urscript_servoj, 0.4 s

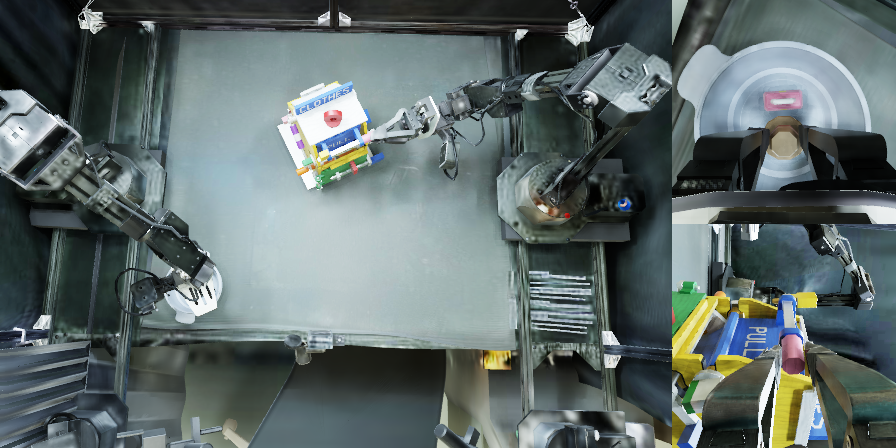R joints -42 8 53 -70 -81 -69, 72 -83 196, -45 89 1, -8 -5 100, 14. L joints -38 6 39 -17 52 125, -206 278 31, -12 25 -96, 89 46 1, 22. Camera -267 -11 1064, 19 0 -98, 2 -100 1
servoj([-0.7375, 0.1317, 0.9188, -1.2152, -1.4077, -1.2017]) # right
rq_move(197) # right
servoj([-0.6560, 0.1068, 0.6861, -0.3029, 0.9081, 2.1853]) # left
rq_move(164) # left

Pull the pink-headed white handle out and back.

servoj([-0.7213, 0.1412, 0.9448, -1.1982, -1.4064, -1.3035]) # right
rq_move(255) # right
servoj([-0.6548, 0.0689, 0.6702, -0.2891, 0.9581, 2.1550]) # left
rq_move(220) # left
